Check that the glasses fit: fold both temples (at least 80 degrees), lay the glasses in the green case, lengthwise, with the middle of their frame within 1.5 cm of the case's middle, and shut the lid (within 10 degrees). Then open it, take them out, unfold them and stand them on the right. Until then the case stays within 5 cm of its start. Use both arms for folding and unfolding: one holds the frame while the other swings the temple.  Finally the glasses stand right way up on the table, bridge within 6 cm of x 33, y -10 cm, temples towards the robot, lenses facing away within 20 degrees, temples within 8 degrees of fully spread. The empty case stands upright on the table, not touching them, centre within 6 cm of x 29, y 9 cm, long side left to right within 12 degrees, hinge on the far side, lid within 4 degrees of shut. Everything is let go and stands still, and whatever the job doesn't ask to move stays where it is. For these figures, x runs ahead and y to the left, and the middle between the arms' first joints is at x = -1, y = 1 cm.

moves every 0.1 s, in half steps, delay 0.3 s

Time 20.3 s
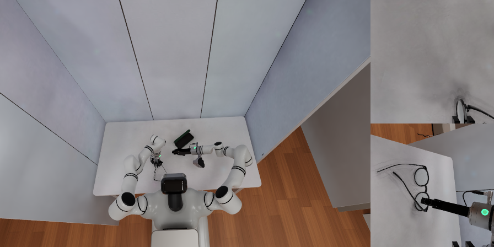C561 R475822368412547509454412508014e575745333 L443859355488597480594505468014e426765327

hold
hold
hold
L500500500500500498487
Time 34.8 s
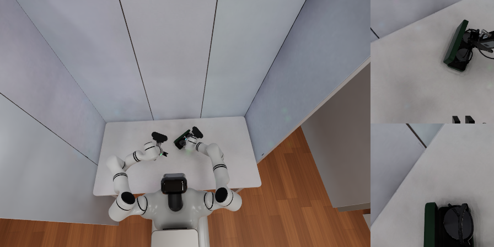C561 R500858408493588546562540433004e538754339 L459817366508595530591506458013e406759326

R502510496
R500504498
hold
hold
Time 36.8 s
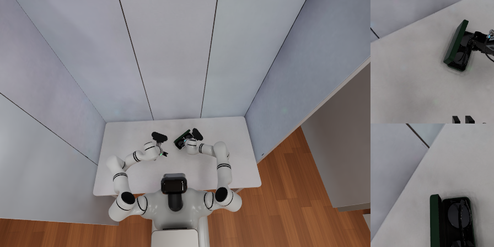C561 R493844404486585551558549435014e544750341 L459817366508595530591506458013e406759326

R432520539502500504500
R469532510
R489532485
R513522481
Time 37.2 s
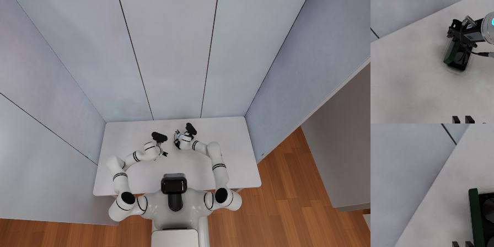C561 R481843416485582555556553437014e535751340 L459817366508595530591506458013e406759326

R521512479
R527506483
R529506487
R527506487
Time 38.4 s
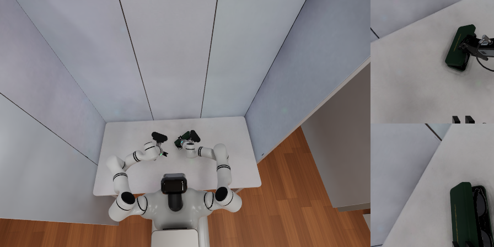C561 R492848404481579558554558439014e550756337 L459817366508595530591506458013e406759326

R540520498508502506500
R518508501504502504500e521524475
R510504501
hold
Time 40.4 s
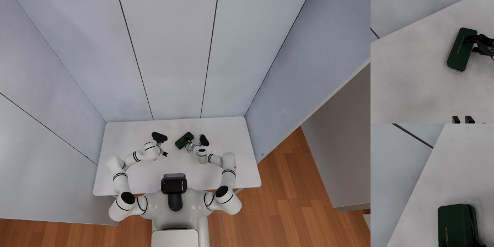C561 R499857409472572563550567445049e559766330 L459817366508595530591506458013e406759326

R494478506
R495472510
R495472512
R493474514498500498500
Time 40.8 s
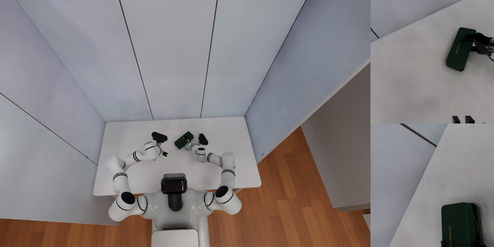C561 R498855409472572563549567444049e558765331 L459817366508595530591506458013e406759326

R491476514
R487476517494500494500e477468525
R489482517491500490500
R483480521489500489500
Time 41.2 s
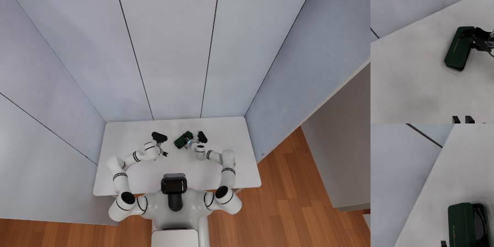C561 R496850411472573562549566444049e556760335 L459817366508595530591506458013e406759326

R483482521489500489500
R479484523490502491500
R477492517488500491500
R482496509490500493500
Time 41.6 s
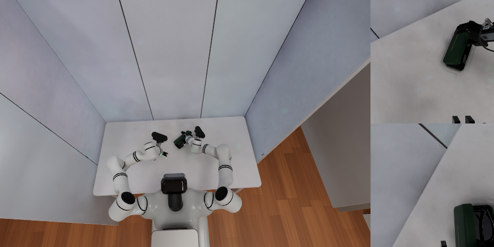C561 R494847415479580556555557439049e548754339 L459817366508595530591506458013e406759326

R482496505494502498500
R490500499
R494500498
R511506483
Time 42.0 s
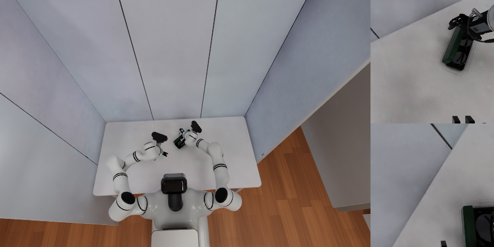C561 R492846419483584551558550436049e539751341 L459817366508595530591506458013e406759326

R520512467498502498500
R536510456499502490500
R539504446501502484500
R530502453501500486500e528504497
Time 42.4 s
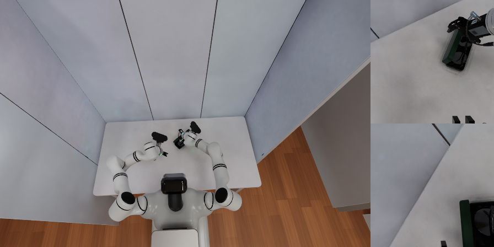C561 R493847413484585550557549434049e541750341 L459817366508595530591506458013e406759326

R526500465501500488500e522514495
R519502483500502494500
R506500496
R504496504
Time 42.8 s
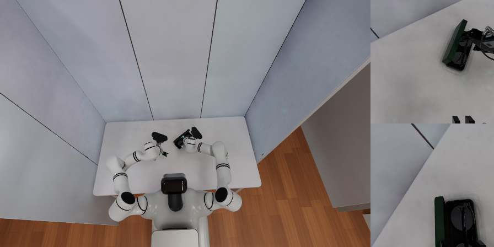C561 R497848404491586550559545433049e545750341 L459817366508595530591506458013e406759326

R504498502
hold
hold
hold
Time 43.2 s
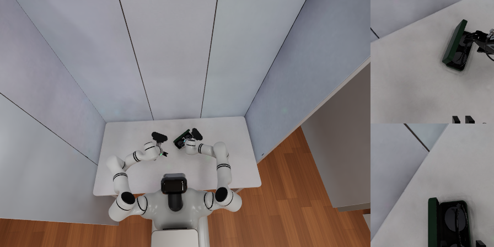C561 R498848404492586550560544433049e546750341 L459817366508595530591506458013e406759326

hold
R500512504498500498469
R498526506496500498469
R492542508496500500481
R487552511496498502500
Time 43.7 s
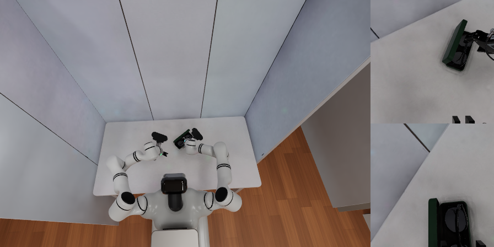C561 R499849405493586550560543433038e545751340 L459817366508595530591506458013e406759326

R489550511
R488542509
R488528505
R486518501
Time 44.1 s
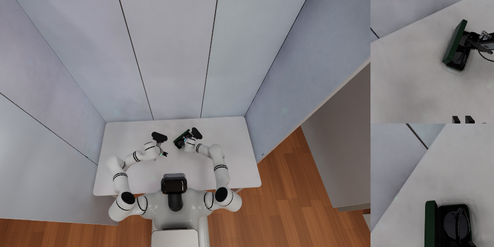C561 R499857408493587548561542433019e540756338 L459817366508595530591506458013e406759326

R488508499
R492504496
R494500498
R496500498
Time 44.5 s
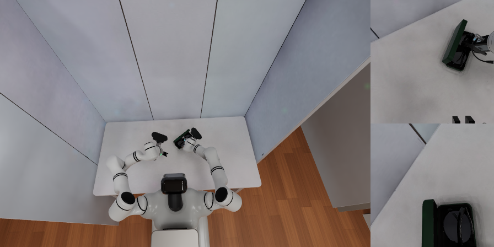C561 R498862409493588548561542432019e535759336 L459817366508595530591506458013e406759326

hold
hold
hold
hold
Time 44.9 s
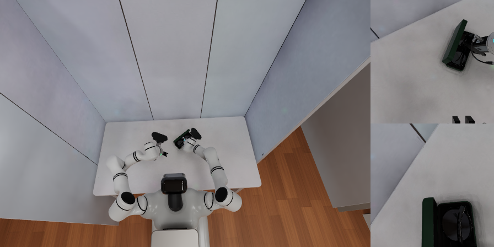C561 R497862409492588548561542432019e534760336 L459817366508595530591506458013e406759326

R500500500502500502495
R498502502504500504494
R502502504508500504500
R500502502510502507500
R500502500508500506500
R502502502508500504500
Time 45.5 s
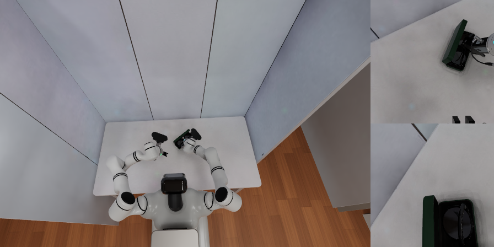C561 R497862409490586550559546433014e536760336 L459817366508595530591506458013e406759326

hold
hold
hold
hold
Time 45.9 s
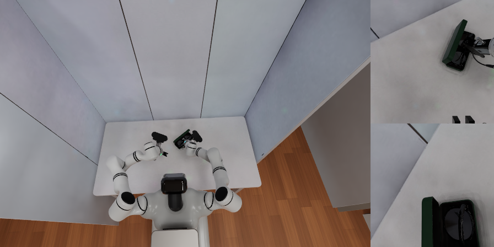C561 R497862410488583555557551435014e539761336 L459817366508595530591506458013e406759326

hold
hold
hold
R500500500500500500486
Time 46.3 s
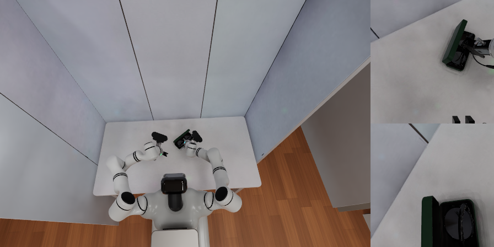C561 R496862410488583555557551435014e539761336 L459817366508595530591506458013e406759326

R500500500500500500486
R500500500500500500495
hold
hold
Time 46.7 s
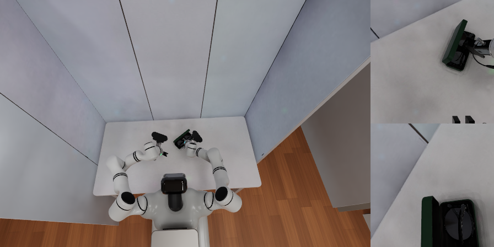C561 R496862410488583555557551436004e539761336 L459817366508595530591506458013e406759326

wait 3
R500500500498500500496
R500498500496500498496
R500494502492500494496
R498494500491500490497
R494488496488502491497
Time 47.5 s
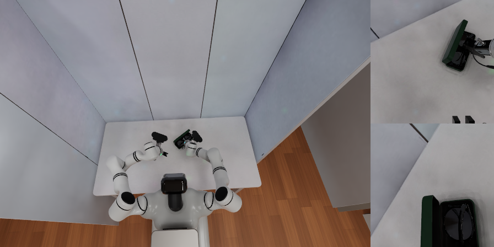C561 R497862410488584554558550435004e538761336 L459817366508595530591506458013e406759326

R492486494488500493497
R496480494492500496497
R499478490
R502478494
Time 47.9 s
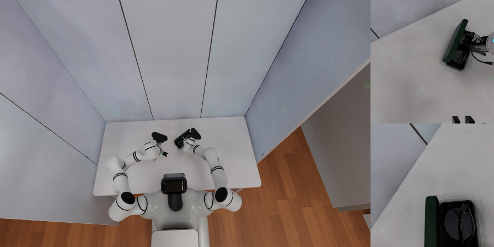C561 R497860410494588548561541432004e534758337 L459817366508595530591506458013e406759326

R508484498
R506492498
hold
hold
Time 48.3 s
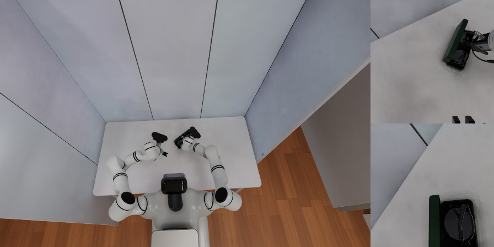C561 R497856408495588547561540431004e535756338 L459817366508595530591506458013e406759326

hold
hold
hold
hold
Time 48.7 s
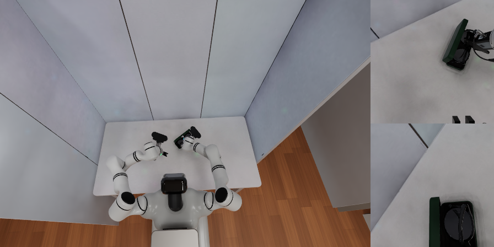C561 R497856408495588547561540431004e536755339 L459817366508595530591506458013e406759326

hold
hold
R504492496
R509486490
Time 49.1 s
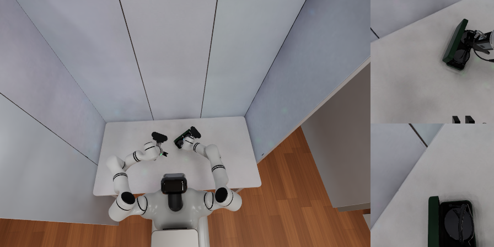C561 R498856408495589546561539431004e537754339 L459817366508595530591506458013e406759326

R517472481500504502497
R525462473502508506497
R525458477503520518497
R521460483502532530497
R509466484502540542497e581516480
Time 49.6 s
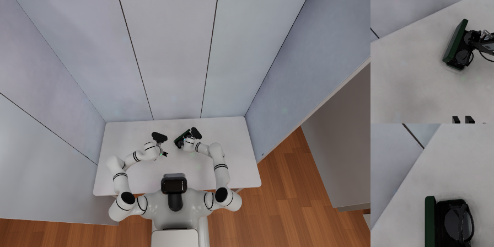C561 R499851403494588546557541429004e545752340 L459817366508595530591506458013e406759326

R501472486500548548497e578536468
R499480482493548552497
R491480480491546554497
R489480479485546555497
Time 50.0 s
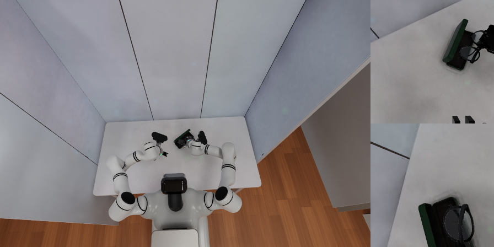C561 R500843399480584550513553416004e561753336 L459817366508595530591506458013e406759326

R485482477481544557497
R485482477477542557497
R481484473473540557497
R477484475469540554496 L504502500
